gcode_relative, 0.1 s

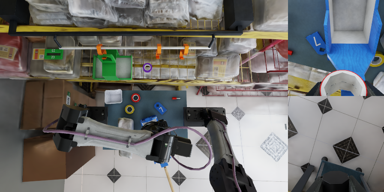R -484 -175 101, -25 -9 -96, -33 95 0, 22. L -54 -40 139, 17 1 -99, -34 94 -5, 36. Camera 0 -4 775, 13 2 -99, 1 -100 -2

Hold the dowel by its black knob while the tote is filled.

T1 G91 G1 X0.0 Y0.0 Z0.0 A0.0 B0.0 C0.0 S20.0
T2 G91 G1 X8.3 Y-0.2 Z6.3 A-1.8 B0.1 C2.9 S0.0
